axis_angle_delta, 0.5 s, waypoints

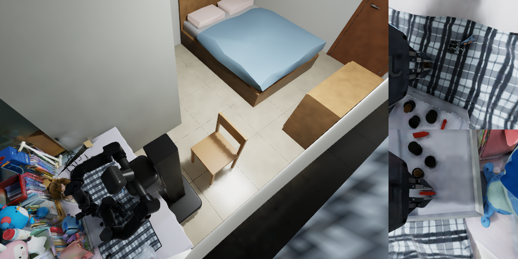R 406 -127 18, 0 -1 -100, -17 -99 1, 21. L 251 -45 18, 1 0 -100, 97 26 1, 16. Camera -88 562 1846, -31 -41 -86, -80 60 0

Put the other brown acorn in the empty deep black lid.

right position: -6.1 -0.4 6.1; rotation: 0.50 -0.02 -0.87 29.0; gripper: 3.9
left position: 5.6 4.0 5.1; rotation: -0.15 -0.15 0.98 14.8; gripper: 0.0
